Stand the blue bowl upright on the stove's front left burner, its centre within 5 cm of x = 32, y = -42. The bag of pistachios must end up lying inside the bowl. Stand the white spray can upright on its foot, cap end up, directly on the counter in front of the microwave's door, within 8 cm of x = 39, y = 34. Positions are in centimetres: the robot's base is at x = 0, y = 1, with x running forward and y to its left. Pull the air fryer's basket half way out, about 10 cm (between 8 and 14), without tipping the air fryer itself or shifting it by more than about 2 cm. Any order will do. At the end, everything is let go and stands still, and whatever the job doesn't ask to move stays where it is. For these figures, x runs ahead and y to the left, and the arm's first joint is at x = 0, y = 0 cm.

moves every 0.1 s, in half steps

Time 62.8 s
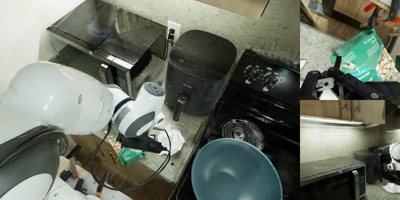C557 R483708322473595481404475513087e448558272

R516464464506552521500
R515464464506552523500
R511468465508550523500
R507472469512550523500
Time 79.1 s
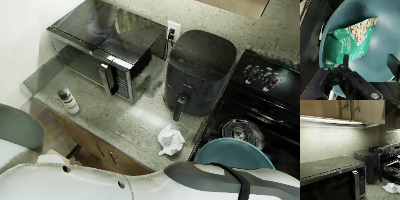C557 R564662271505589546498454589066e451559257

R439444613495466486500
R440466605495470486500
R455484569497480490500
R462498564497480490500
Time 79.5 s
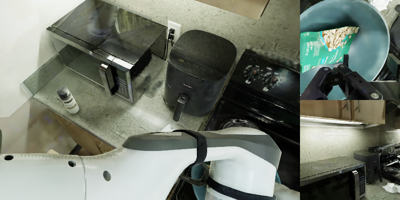C557 R558656286504590543482458589066e443558254

R465508568495478488500
R464512582495474486500
R468510565495480490500
R469512567495478488500
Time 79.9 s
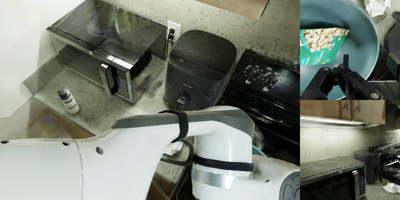C557 R555658298503592540471463588066e442558255

R469512567495478488500
R466514580495474486500
R470512561497478490500
R470512563495478490500
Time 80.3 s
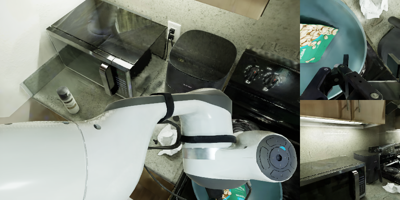C557 R552660309504593537461467586066e442558256

R470514563495476488500
R469518575493472487500
R474516559495478490500
R476520561495476490500
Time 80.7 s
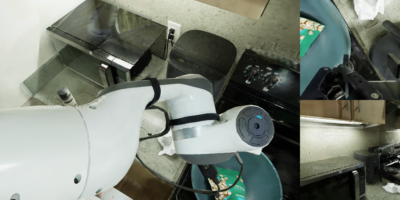C557 R549661320505594535450472582066e442558258

R478522563493476491500
R477526575491472489500
R482524558493476491500
R482524562493476491500
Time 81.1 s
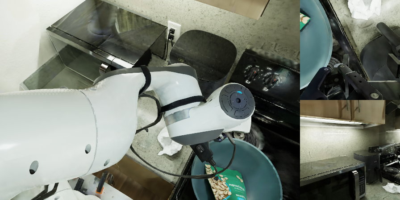C557 R546664331506595532440478577066e444558260

R484524564493476491500
R481524574491472489500
R486520560493478491500
R486520564493476491500
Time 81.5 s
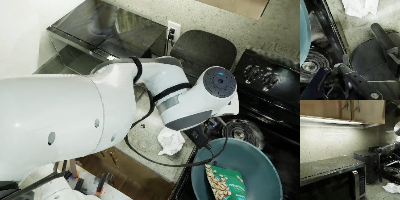C557 R542666342508595529431484571066e446558264

R487522566491476491500
R484526576491474489500
R488522561493478493500
R484526560491480493495
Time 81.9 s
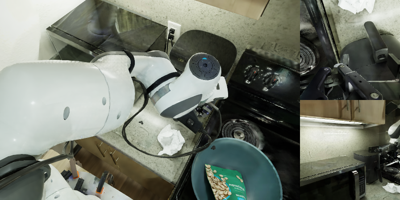C557 R539669352510596527422490562066e448558268

R485528554491482493495
R483528552491482493500
R483526548493484495500
R488522537496488496500
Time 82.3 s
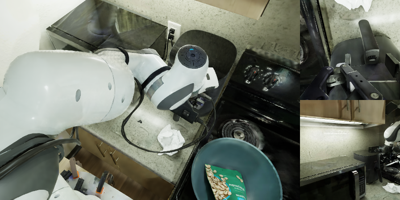C557 R535673360511596525417496555061e450558272

R491518529496490496500
R494516523496492498500
R496514520496492498500
R496512519496494498500
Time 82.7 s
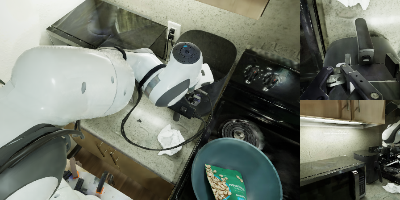C557 R533675363512596524414498551061e451559275

R498512518498494498500
R496512517498494498500
R496512517498494498500
R497510512
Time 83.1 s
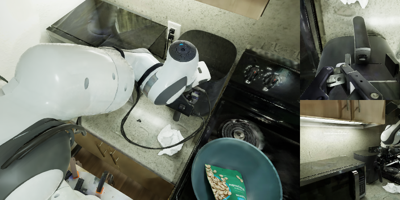C557 R532676366513596523413500549061e452559276

R501508506
R504506504
R504504500
R504504500
R504504500
R504504500
R504504500
R504504500
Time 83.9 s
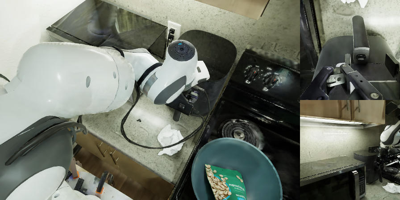C557 R532676367513596523412500548061e452559276

R504502500
hold
hold
hold
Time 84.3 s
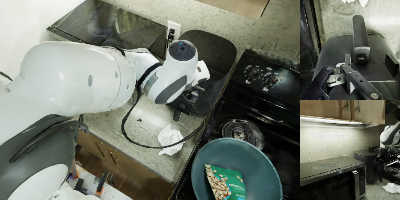C557 R532676367513596523412500548061e453559277

R500500496
R500500496
R504518500
R509536505
R513554511498502502495
R516564518500502500495
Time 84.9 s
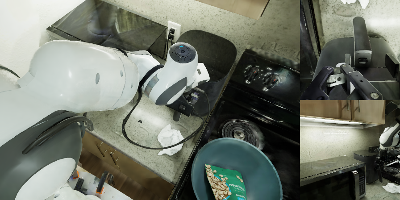C557 R533681367513597522413500548058e455560280

R516564520500502500495
R514560521
R512548517
R512540515
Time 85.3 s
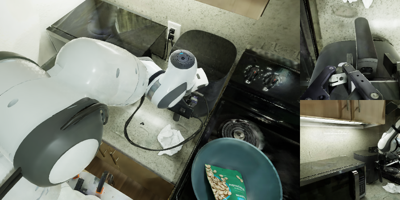C557 R534690370513597521412501548056e460563286

R509528511
R507520509
R505512508
R503504506
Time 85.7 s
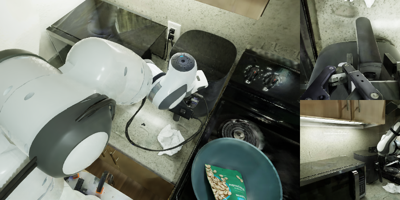C557 R535693370513597521412501548056e462564288

R502500504504502502460
R500498504504502502460
R500498502504502502460
R500498502504500500460
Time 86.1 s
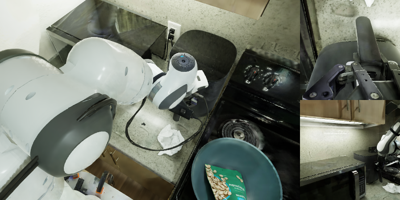C557 R535693371513597521413501549034e462564289

R500500502504500500466
R500500502502500500466
R500500502502500500466
hold
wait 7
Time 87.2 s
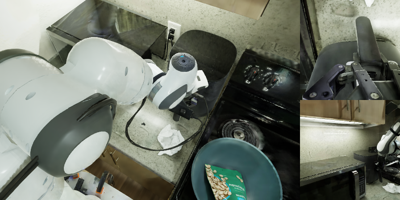C557 R535693371513597521413501549034e462564288

R493500489
R485500473
R473500452
R461500432
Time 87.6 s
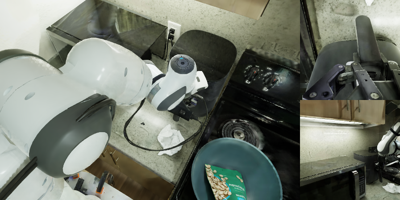C557 R535693370514596523413501549034e462564288

R449500411
R439500396
R437500392
R437500392
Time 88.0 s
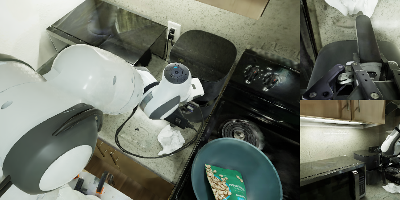C557 R530693362514596524413501549034e458561283

R441500397
R444500405
R449500415
R454498422
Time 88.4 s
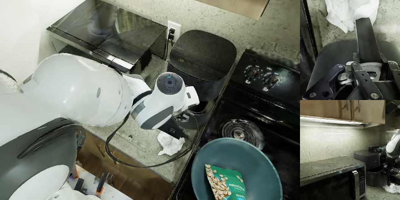C557 R526693353514596523413501549034e453559277

R461498434
R466498441
R471498453498500504526
R476498460498500504526
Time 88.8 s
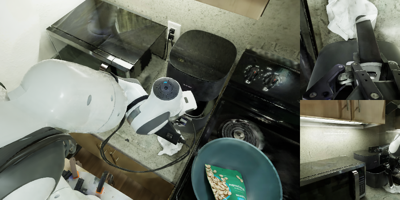C557 R523694349514596523413501549037e450559274

R478498466498500504526
R481496472498498502519
R486494477498498502509
R486492479
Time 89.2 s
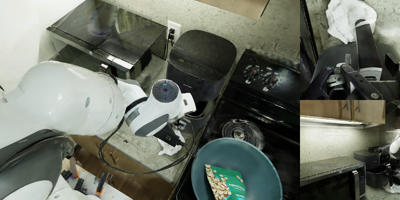C557 R522694348513597523413500550060e450558273

R488492479
R488492479
R488492479
R488492479
R488492479
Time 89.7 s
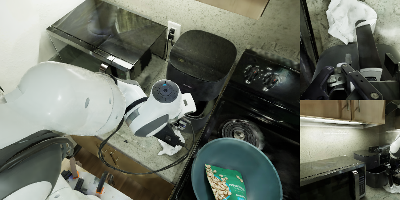C557 R522694347513596523413500550059e450558273

R488494483
R487494487
R489496495
R492498499
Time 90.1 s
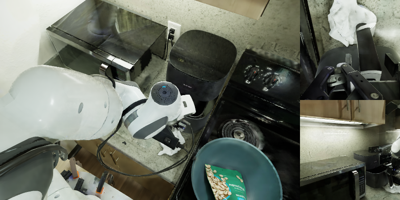C557 R522693345513596523413500550059e448558271

R494500501
R491480495
R489460491
R486420481
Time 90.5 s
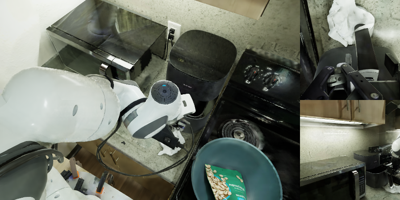C557 R520691345512597522413499549059e445558268

R485390471
R482370462
R481360454
R481378456
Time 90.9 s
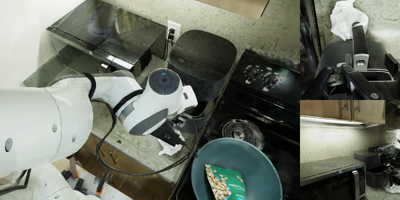C557 R518673340511597523412499547059e433559256

R486398461
R493438473
R500470484498506498500
R505494491496506498500
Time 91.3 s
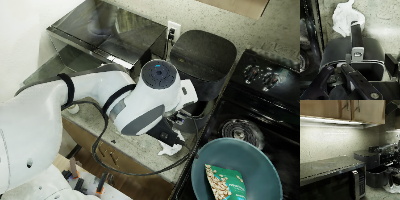C557 R515662337512596524412499547059e424561247

R507504493496506498500
R507506493496506500500
R510504495496506498500
R510504495496506498500
R510504497496506498500
R510504497496506498500
R510502497496506498500
R510502497496506498500
R510502497496506498500
R510502497496506498500
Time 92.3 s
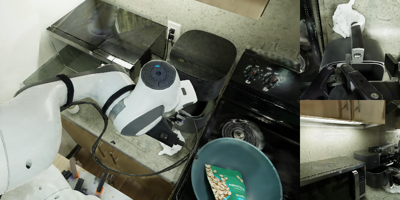C557 R515663337512596524412499547059e423561247

R510502497496506498500
R508502499
R506502501
R504502502
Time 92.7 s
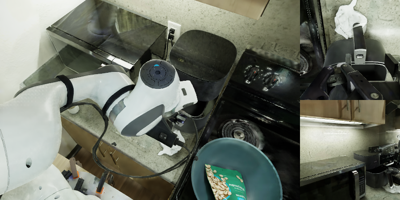C557 R516663336513597522413500549059e423561247

R504502504
R504500504
R505500506
R505498506
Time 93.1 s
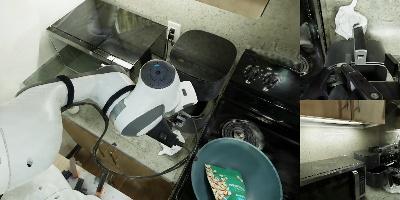C557 R516663336513597522413500549059e424561247

R505498506
R505498506
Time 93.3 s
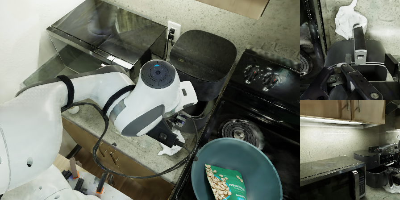C557 R516663336513597522413500549059e424561247

done
